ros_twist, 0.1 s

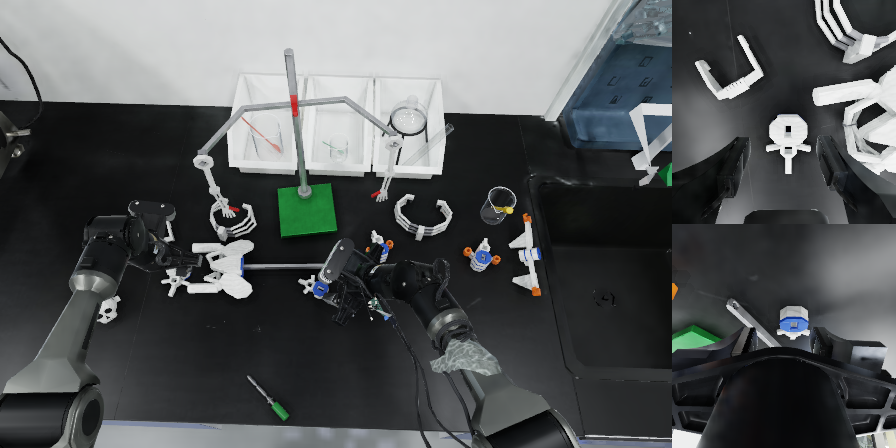R 459 -7 55, 26 53 -81, -92 40 -3, 46. L 488 322 59, 21 1 -98, -8 -100 -3, 58. Camera 170 -13 839, 47 2 -88, 4 -100 0

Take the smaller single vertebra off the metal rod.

right_twist: {linear: {x: 0.000, y: 0.003, z: -0.003}, angular: {x: -0.03, y: 0.01, z: 0.02}}
right_gripper: {position: 0.047}
left_twist: {linear: {x: 0.001, y: 0.001, z: -0.007}, angular: {x: 0.00, y: 0.00, z: 0.00}}
left_gripper: {position: 0.058}
